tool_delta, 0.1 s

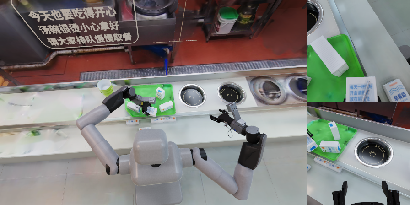R 383 965 413, -41 59 70, 87 3 49, 70. L -54 1148 523, 50 86 -11, -27 4 -96, 58. Camera 1322, -2 89 46, 100 2 0

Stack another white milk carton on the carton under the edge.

L516562498511500500490
